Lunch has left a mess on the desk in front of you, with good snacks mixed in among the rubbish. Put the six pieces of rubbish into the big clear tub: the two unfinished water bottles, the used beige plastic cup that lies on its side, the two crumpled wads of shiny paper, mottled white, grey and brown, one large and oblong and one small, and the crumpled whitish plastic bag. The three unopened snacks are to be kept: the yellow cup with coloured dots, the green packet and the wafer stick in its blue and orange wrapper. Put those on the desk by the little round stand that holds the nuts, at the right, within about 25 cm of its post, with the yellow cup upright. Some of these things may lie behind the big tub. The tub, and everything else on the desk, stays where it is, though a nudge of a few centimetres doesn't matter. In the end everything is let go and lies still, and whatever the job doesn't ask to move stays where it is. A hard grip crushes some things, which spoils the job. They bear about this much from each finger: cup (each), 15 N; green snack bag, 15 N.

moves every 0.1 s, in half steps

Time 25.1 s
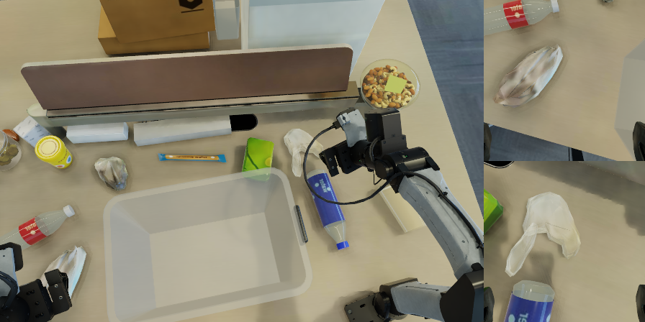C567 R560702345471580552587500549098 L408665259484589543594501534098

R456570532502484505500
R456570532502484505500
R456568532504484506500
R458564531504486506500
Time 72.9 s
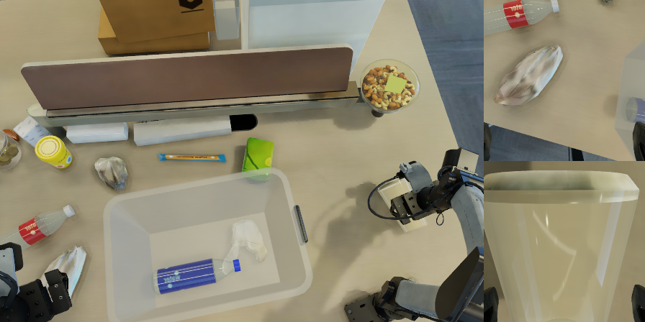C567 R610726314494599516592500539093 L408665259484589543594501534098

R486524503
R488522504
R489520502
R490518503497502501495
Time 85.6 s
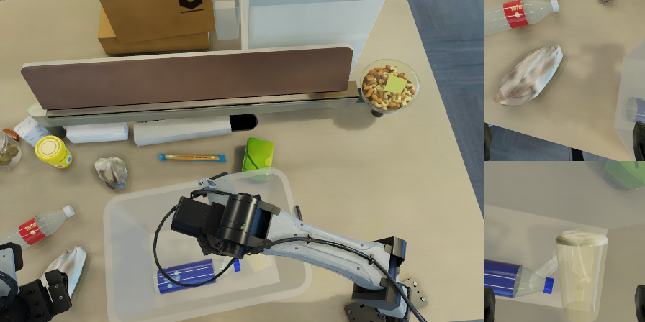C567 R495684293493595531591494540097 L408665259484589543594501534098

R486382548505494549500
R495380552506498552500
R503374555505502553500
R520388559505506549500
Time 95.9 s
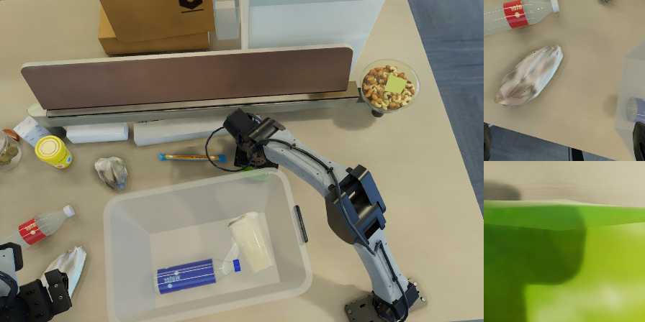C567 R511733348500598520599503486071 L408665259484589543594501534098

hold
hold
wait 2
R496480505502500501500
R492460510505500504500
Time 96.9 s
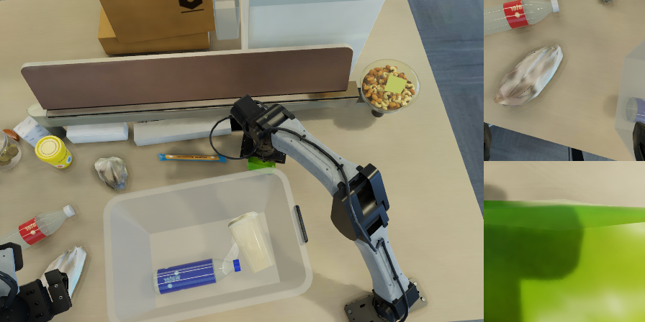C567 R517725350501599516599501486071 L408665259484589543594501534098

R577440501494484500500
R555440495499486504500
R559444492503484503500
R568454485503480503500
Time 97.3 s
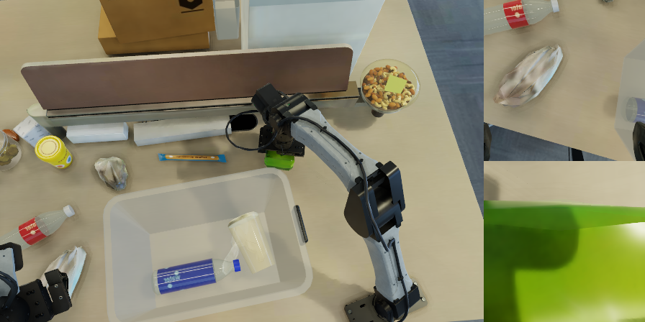C567 R528720351502599512600499491071 L408665259484589543594501534098

R582458487501480503500
R562460494505484504500
R559464497509482504500
R562470494510478506500
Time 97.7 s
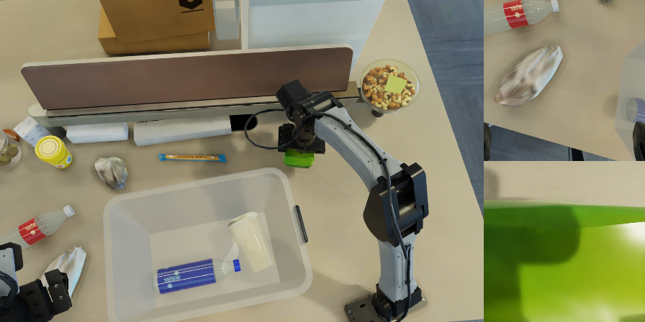C567 R539718351501599512600500496071 L408665259484589543594501534098

R578472491509476505500
R560470495507482503500
R557474496507480503500
R562482496509478504500
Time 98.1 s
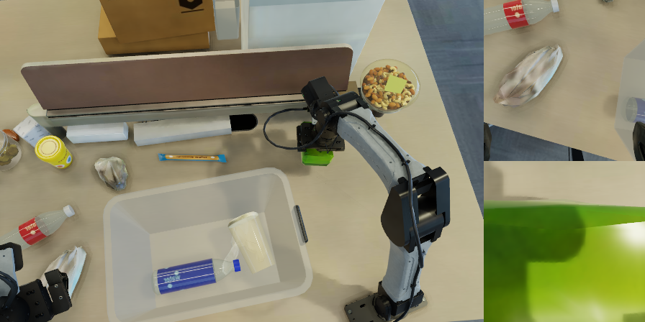C567 R551717352498599514600501504071 L408665259484589543594501534098

R575486494507476505500
R558482494507482503500
R553484497507480503500
R558492494507478503500
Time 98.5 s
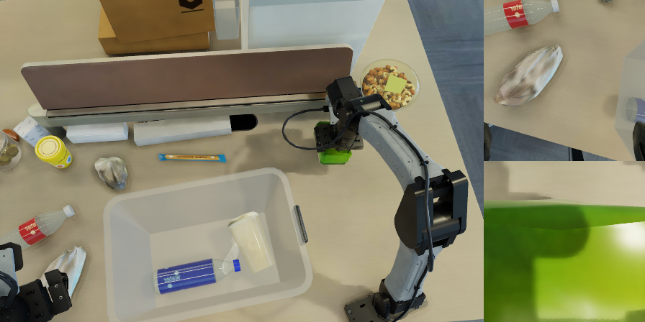C567 R563719354496599515599502511071 L408665259484589543594501534098

R570496495507478505500
R556490494506482502500
R550496493506482502500
R548504493507480505500
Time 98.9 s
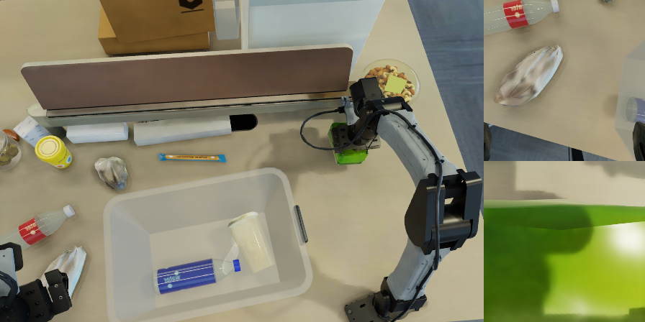C567 R574721355495599516599502517071 L408665259484589543594501534098

R553512490505480504500
R547506490503484503500
R523510491505486504500
R502518494505486504500
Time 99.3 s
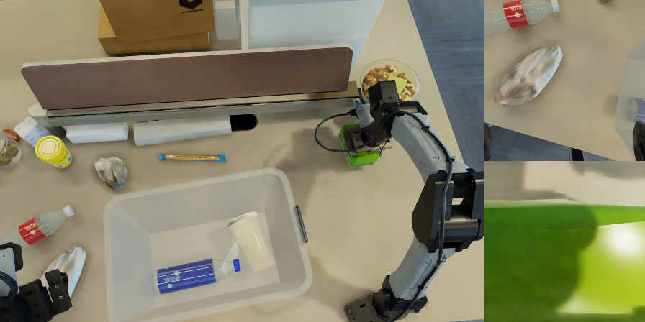C567 R582725355494598516598503522071 L408665259484589543594501534098

R496526488503490503500
R498524489501492503500
R499524487
R500522489
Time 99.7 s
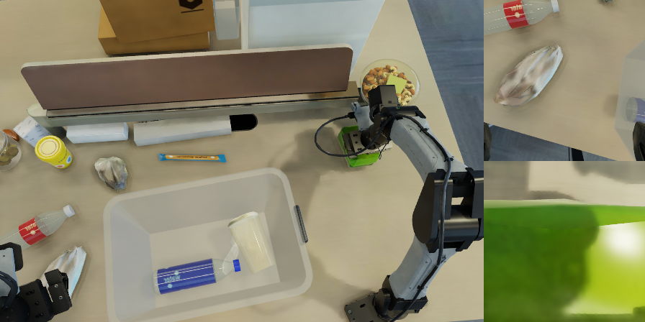C567 R583728356493598518597502525071 L408665259484589543594501534098

R499526487
R499528487
R499532485
R499530485497498503500
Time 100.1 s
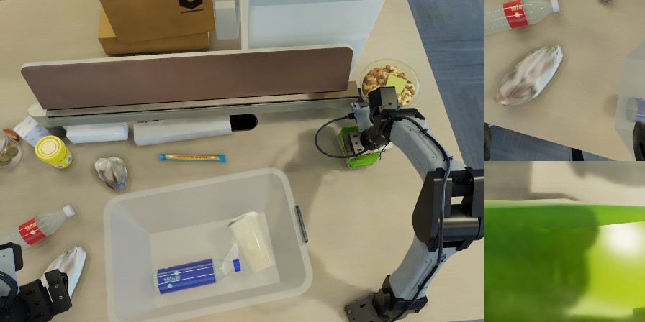C567 R583730356493598519597502525071 L408665259484589543594501534098

R498526484
R496520483
R495516485
R495516485
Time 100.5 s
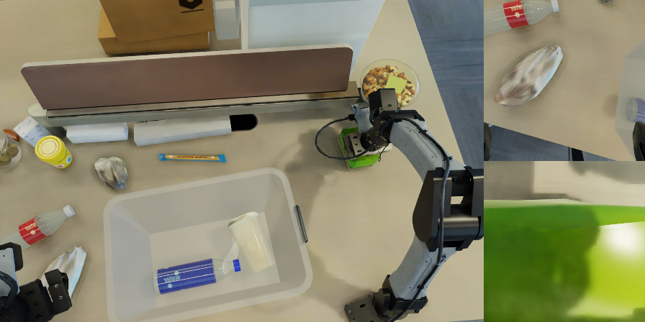C567 R584731356493598519597502525071 L408665259484589543594501534098

R495516485
R496512488
R497506492
hold
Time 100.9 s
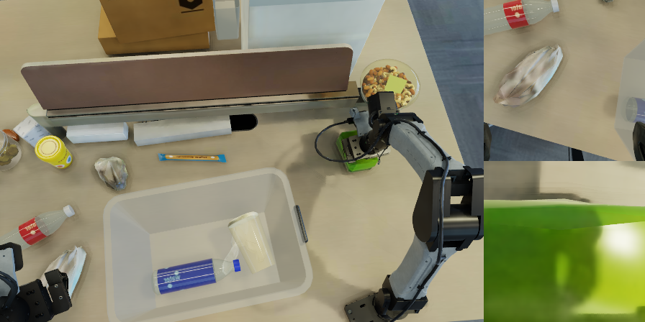C567 R583732354492598517597504525071 L408665259484589543594501534098

hold
hold
R500498500502500501527
R500498500500500500527
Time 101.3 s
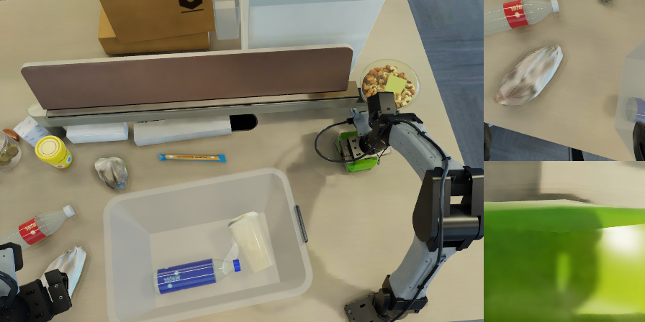C567 R583733354491598518597504526091 L408665259484589543594501534098

R500496500500500500513
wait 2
R500496500
R502476507504500500500
R501454513506500500500
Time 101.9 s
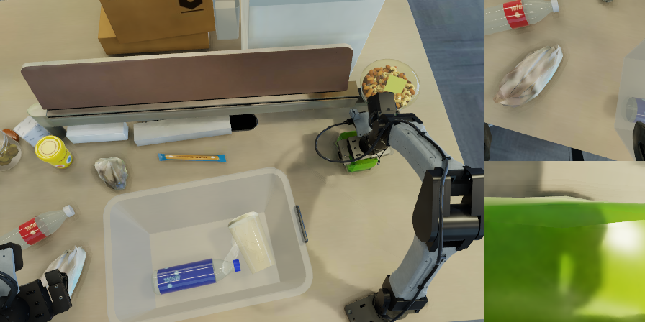C567 R583733353491598516597504526097 L408665259484589543594501534098

R500416522511498500500
R500378534519498501500
R483366517520486503500
R468368494519474507500
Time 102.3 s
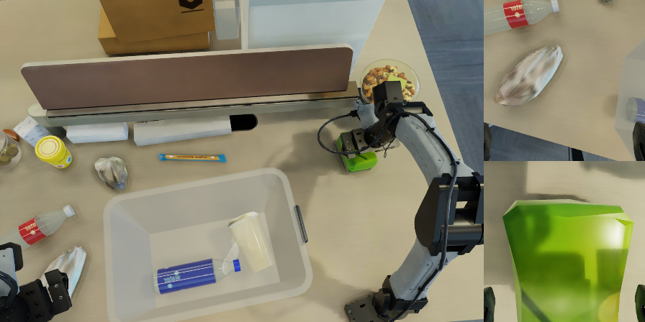C567 R583720353490598516596505529097 L408665259484589543594501534098

R443404487520464510500
R425436495523456513500
R404464500522452515500
R396482497520452516500
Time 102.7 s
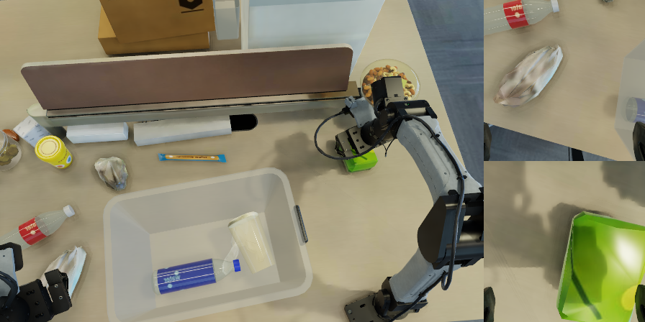C567 R573712352481596522588507547097 L408665259484589543594501534098

R419488493515464512500
R421488493512466513495
R415486498514464514495
R417488498515466512495
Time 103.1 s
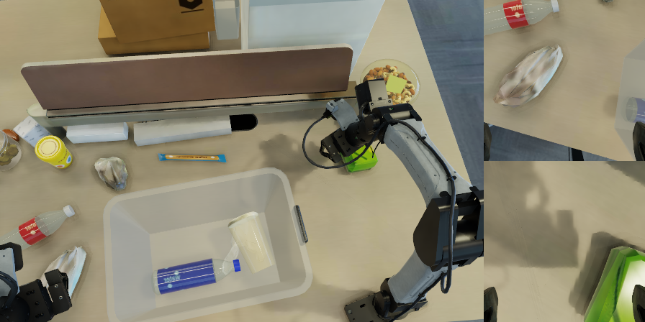C567 R561712353471593523578509562093 L408665259484589543594501534098

R410494495512466513495
R408502495510464512495
R412504494508466512495
R408514495506466513495
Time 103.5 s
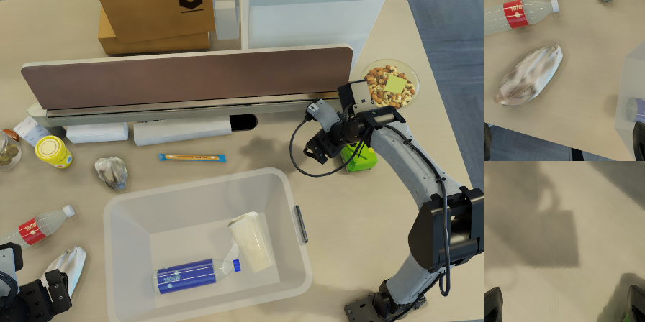C567 R549711353461589524566508575086 L408665259484589543594501534098

R405520498504464512495
R409518497504466512495
R404510504508464514495
R400498511513464516495
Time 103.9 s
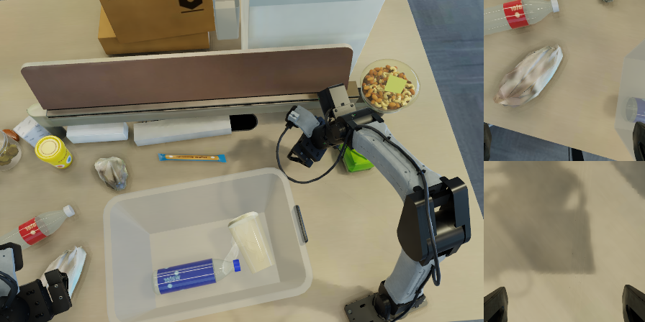C567 R537715352454587518552510585079 L408665259484589543594501534098

R406496511511466515495
R404500506509464514495
R399502506511462515495
R406502505511466515495
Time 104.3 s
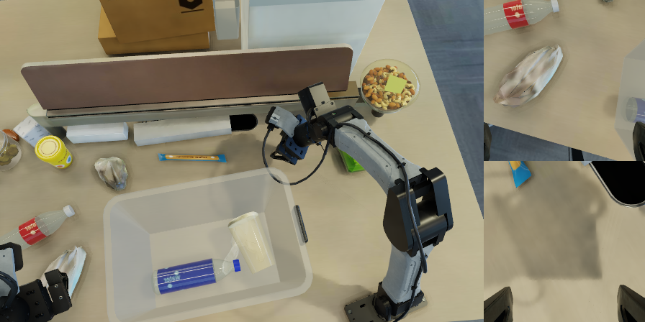C567 R524717353446583513536509593072 L408665259484589543594501534098

R405502502511464517495
R402502503513462518495
R411500504511466515495
R406504498511462517495
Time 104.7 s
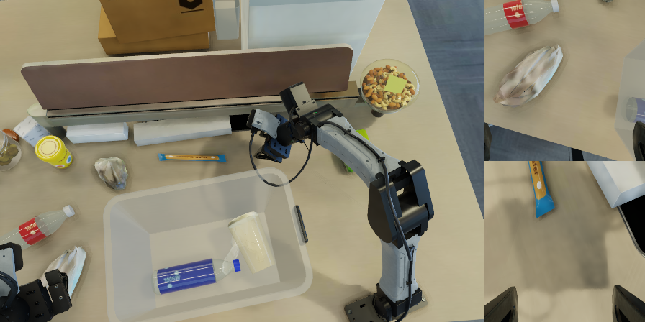C567 R512719354439579507520506598065 L408665259484589543594501534098

R406502498511462517495
R415504498509466516495
R426510493506472513495
R437514491505478510495
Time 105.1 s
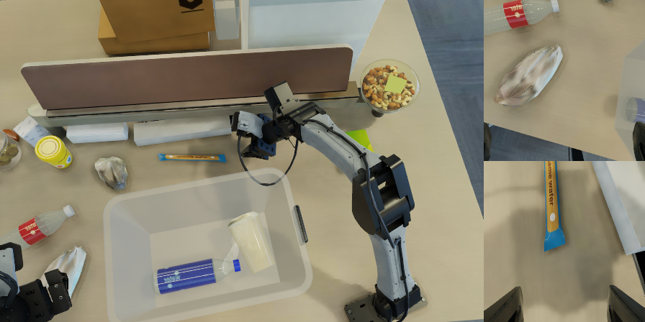C567 R501721355433575501505503600058 L408665259484589543594501534098

R445514492503482508495
R451512494503484508495
R455508495503488508495
R459508495502490505495
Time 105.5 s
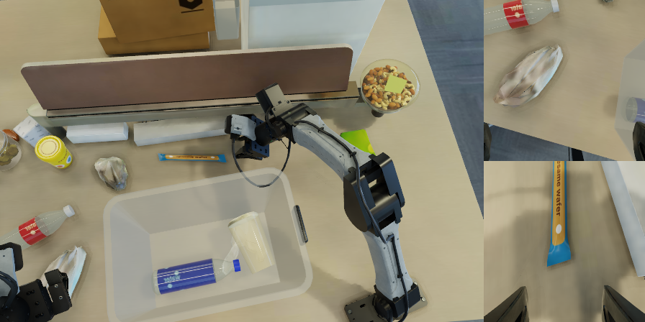C567 R497723354432574498499502600051 L408665259484589543594501534098

R461506496502490505500
R461506496502490505500
R464508495502490505500
R466510493500490504500
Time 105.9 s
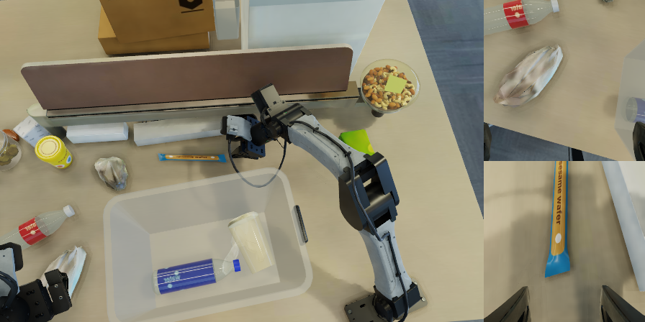C567 R494724355432573497497501600049 L408665259484589543594501534098

R471506493500492504500
R474502494500494504500
R477500493500494504500
R477500493500496504500
R479500494500496504500
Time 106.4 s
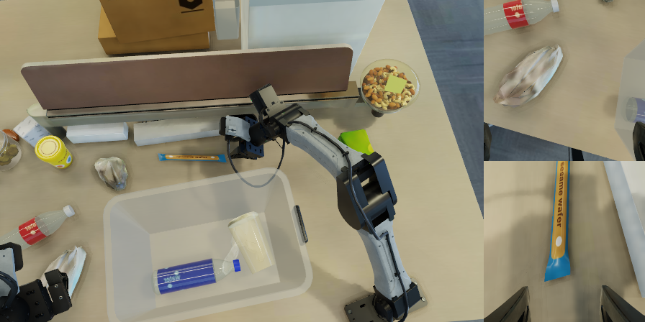C567 R493725355431573496496501600049 L408665259484589543594501534098

R479502494
R483502494
R488502498
R496500500
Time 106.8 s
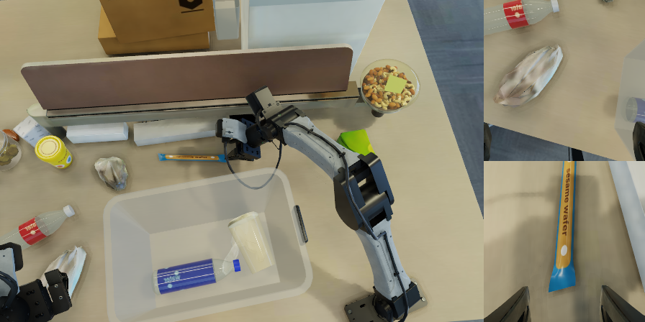C567 R491725354430572495493501600049 L408665259484589543594501534098

R497498503
hold
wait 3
R493512495
R485522488
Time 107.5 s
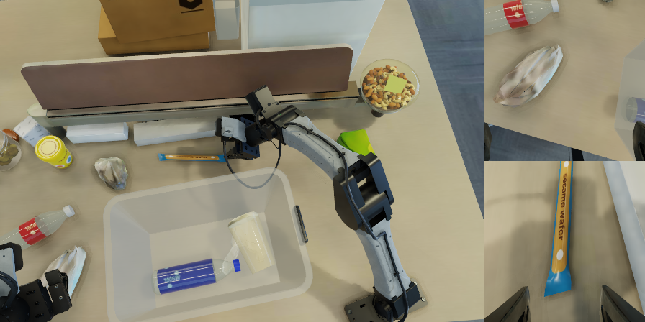C567 R490725354430571496493499600049 L408665259484589543594501534098

R482530487
R485542484493500495500
R486554486492502493500
R486550492494502493500
